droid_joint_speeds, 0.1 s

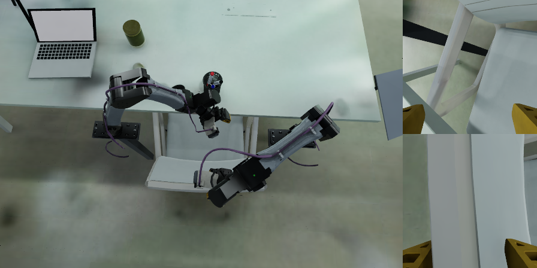R joints 128 103 90 -50 14 38, -234 -31 175, -6 49 -87, 99 -4 -9, 50. L joints -77 117 63 3 23 82, 45 -76 22, -26 -65 -72, -31 76 -57, 70. Camera -273 -3 1028, 26 1 -97, 5 -100 0

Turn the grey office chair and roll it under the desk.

[-0.20, -0.17, -0.20, 0.09, -0.10, -0.17, 0.49, 0.16, -0.44, -0.28, -0.32, -0.01, -0.13, 0.25]
